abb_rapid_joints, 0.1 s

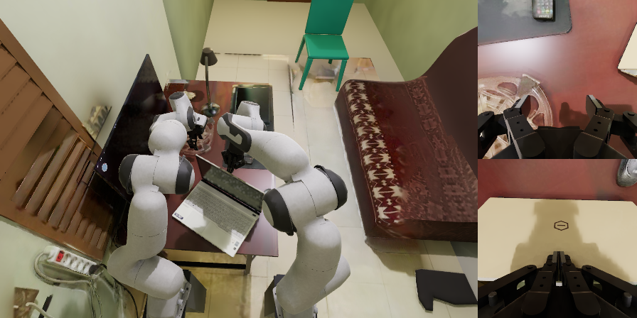R joints 32 15 -9 -107 26 102 -3, 461 30 239, -41 25 -88, -49 -87 -2, 2. L joints -17 33 19 -94 -23 122 66, 678 220 152, -3 -15 -99, -99 16 0, 70. Camera -135 -46 1211, 56 3 -83, 5 -100 -1
T_ROB_R: MoveAbsJ [31.8,15.4,-9.2,-106.9,25.7,102.5,-3.4], vmax, fine, tool0;
T_ROB_R: g_MoveTo 2.1;
T_ROB_L: MoveAbsJ [-17.4,33.4,18.6,-93.7,-22.8,122.3,65.5], vmax, fine, tool0;
T_ROB_L: g_MoveTo 69.7;

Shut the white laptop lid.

T_ROB_R: MoveAbsJ [34.0,10.7,-7.2,-114.2,28.5,104.0,-0.1], vmax, fine, tool0;
T_ROB_R: g_MoveTo 1.7;
T_ROB_L: g_MoveTo 69.6;
